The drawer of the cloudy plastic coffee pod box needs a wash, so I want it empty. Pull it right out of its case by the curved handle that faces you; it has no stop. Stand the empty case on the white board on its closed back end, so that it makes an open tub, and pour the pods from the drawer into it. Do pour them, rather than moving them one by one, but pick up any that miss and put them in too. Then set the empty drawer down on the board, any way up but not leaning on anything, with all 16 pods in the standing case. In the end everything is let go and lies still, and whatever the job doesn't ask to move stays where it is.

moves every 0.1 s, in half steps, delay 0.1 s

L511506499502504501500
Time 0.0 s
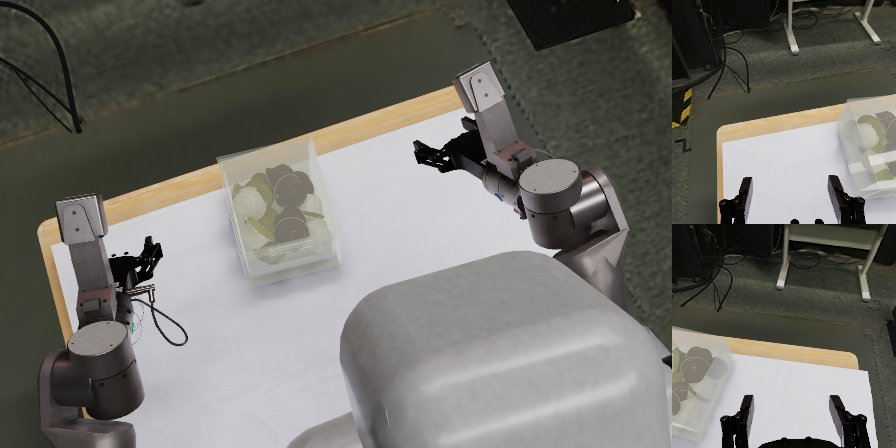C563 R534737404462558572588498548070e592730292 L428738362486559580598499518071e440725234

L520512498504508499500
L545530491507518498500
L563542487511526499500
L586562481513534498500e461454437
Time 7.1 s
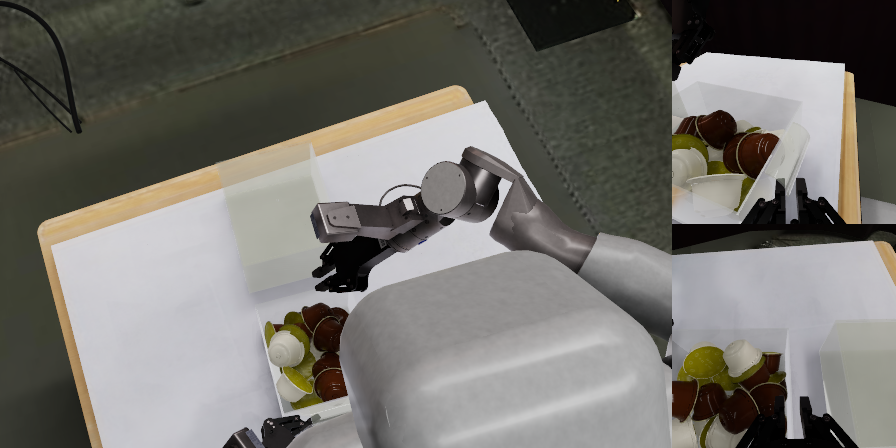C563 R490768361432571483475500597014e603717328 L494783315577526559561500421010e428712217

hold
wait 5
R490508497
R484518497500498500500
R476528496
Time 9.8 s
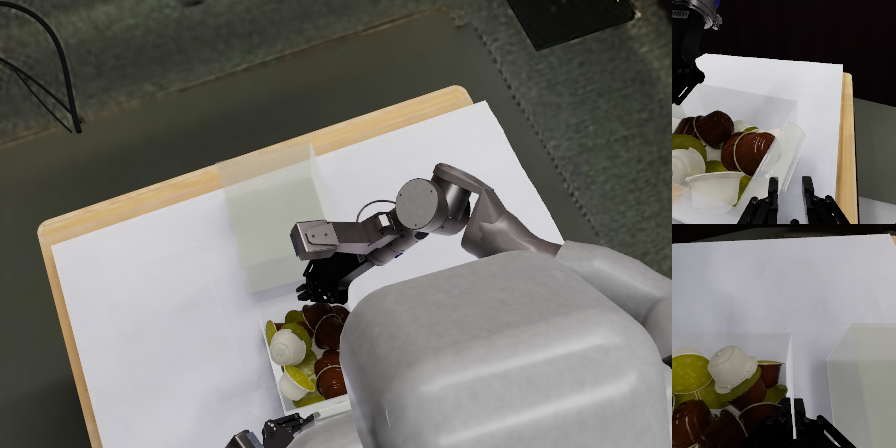C563 R484779360432571480472500596003e596719328 L494782314577525559561500421022e427710216

R521462498511500504498 L460490466
R530444503515502505498 L457486463
R560442515515508505498 L468472481506500508500
R588448522514512502498 L480458504514500515500
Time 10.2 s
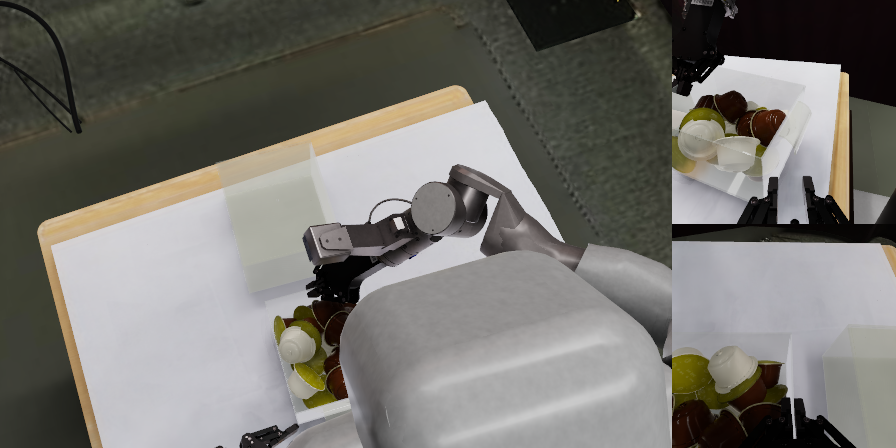C563 R489772360431571486473492596003e604717326 L486778309576526559561502421023e423704214

R614458530513516500498 L483438526525500521500
R619458534510518501498 L481430534530498524500
R623460535510520501498 L484444550536498531500
R622460537510520501498 L489464561540498534500
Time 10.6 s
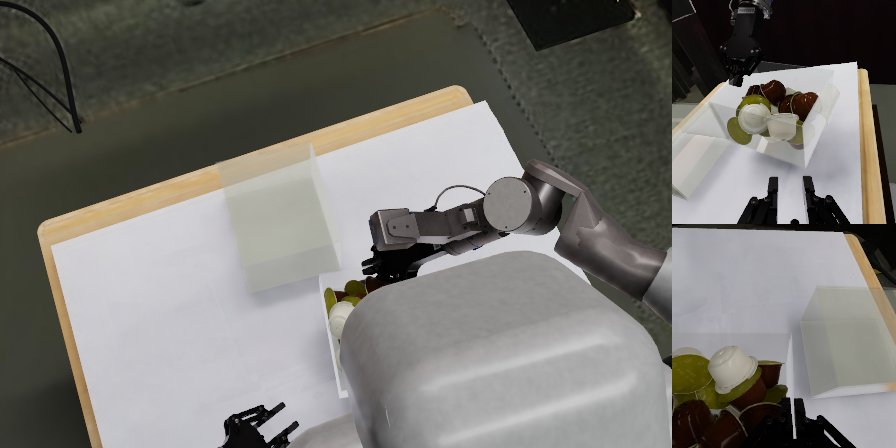C563 R510763366429570500485484598003e622708319 L482766315572525565559527424023e420699212

R616464550511518499498 L491480575541498534500
R609466566511518497498 L493488582544498533500
R583468594511516499498 L491496585542496532500
R563472613509516499498 L493496586542496532500
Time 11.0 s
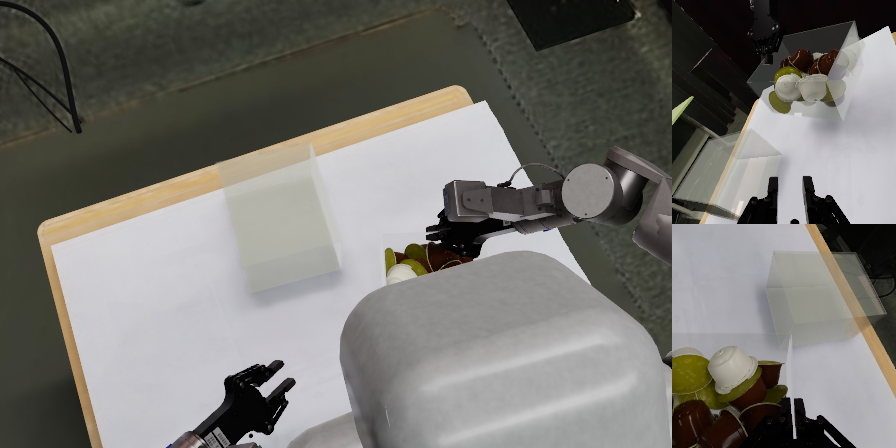C563 R532757377430570514497478597003e635695314 L482762329566522572547563438023e425706214

R534474631508514501498 L493494586541496534500
R512472638508512502498 L494496584542496532500
R497472640507510504498 L494496584542496532500
R492470642509510505498 L495498582542496532500
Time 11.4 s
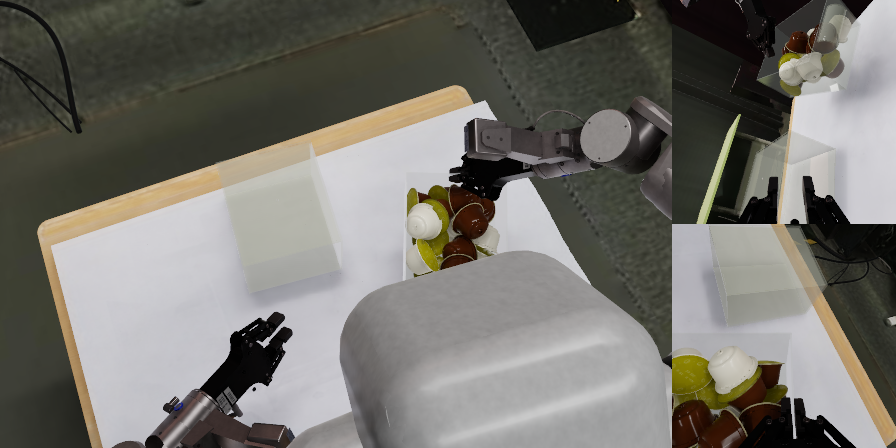C563 R540755401433571522505475597003e630697321 L481761346560513579529588463023e432717222

R490470635509510505498 L494498578538496531500
R491472627507508504498 L494500572535498528500
R494474605505506504498 L496500560528498524500
R493474588505506504498 L495502549523498520500
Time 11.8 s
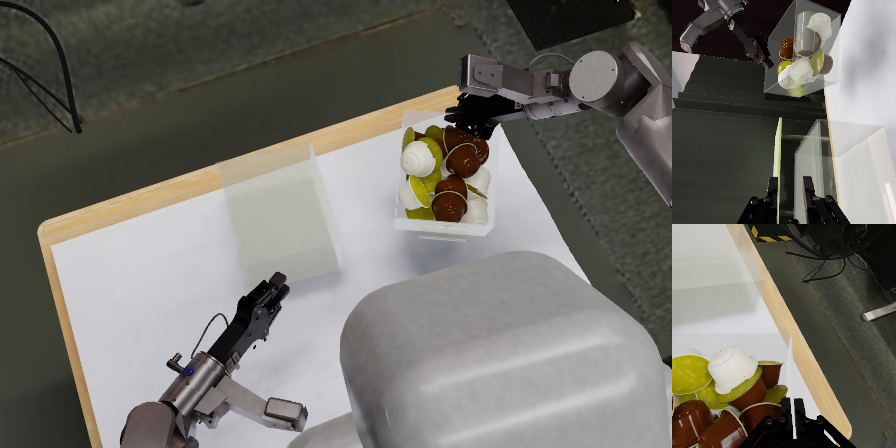C563 R539753425433569528511471595003e618703332 L480760360557504582508599490023e435723234

R494480559505504504498 L498502531515498513500
R494482538 L498504520508498507500
R496488518 L499504508
R497488510 L497504503
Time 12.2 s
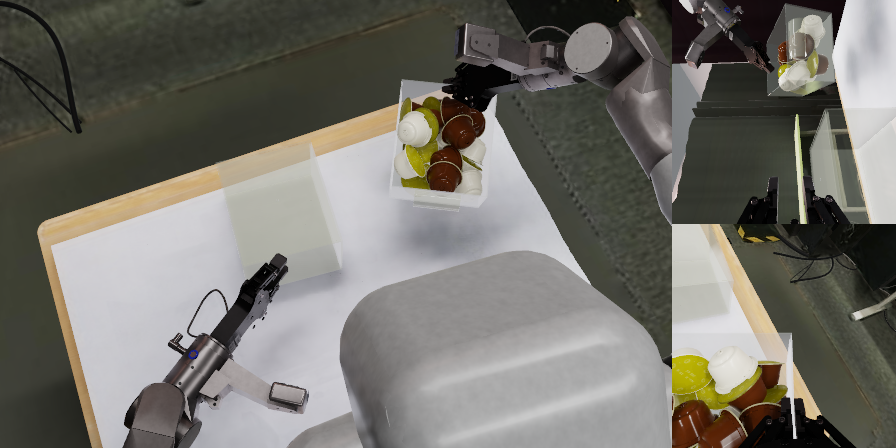C563 R539751435434568531513470594003e612702339 L480760366556500583501600500023e436725240

R496490505 L498504499
R496490505 L498504499
R497490503 L498504499
R497488503 L498504499
R499488504
R499490504
R499490504
R499490504
R498490506
R498490506
R499490504
R499490504
R499492504
R501492504
R501492504
R501492504
R499492504
R499494504
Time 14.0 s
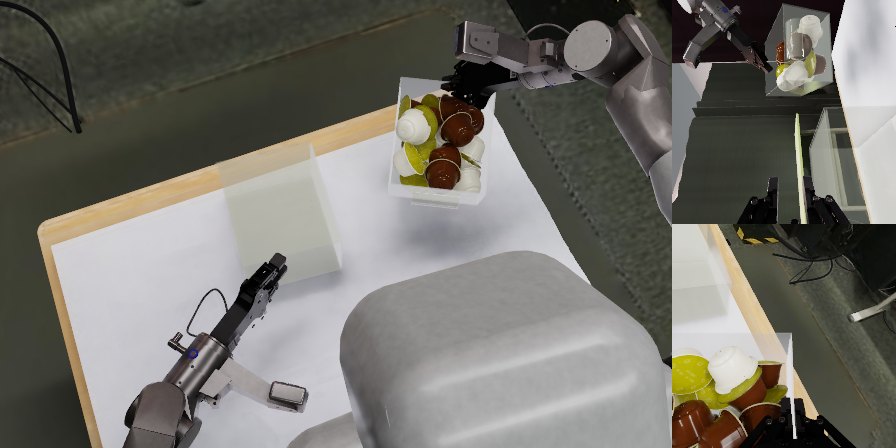C563 R539751436433568531513470594003e611702339 L480760367556500583500600500023e436725241

R499496502
R499496502
R499496502
R499496502
R499496502
L501510503
L503522503
L507544511500498500500
L509560518500496500500
